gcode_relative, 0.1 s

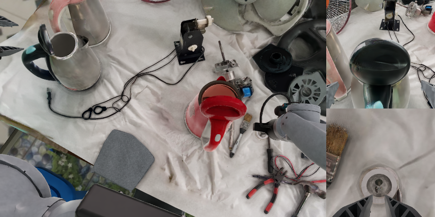R 416 -272 46, 14 2 -99, 21 -98 0, 11. L 355 529 299, 53 -60 -60, -76 -65 -2, 82. Camera 97 -5 942, 30 11 -95, 34 -94 0

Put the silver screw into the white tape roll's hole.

T1 G91 G1 X-1.5 Y-1.7 Z4.1 A0.0 B0.0 C0.0 S51.4
T2 G91 G1 X0.0 Y0.0 Z0.0 A0.0 B0.0 C0.0 S82.4
